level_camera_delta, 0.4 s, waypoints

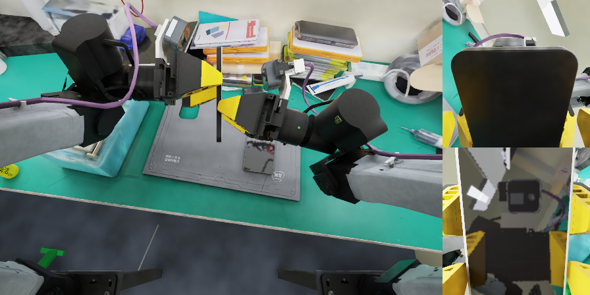R 8 317 226, -97 -12 23, 1 87 49, 71. L -10 297 261, 100 2 -1, 1 -87 -48, 92. Camera 566, 0 90 44, 100 0 0

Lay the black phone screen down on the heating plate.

R500500500500500500485 L500500500500500500464
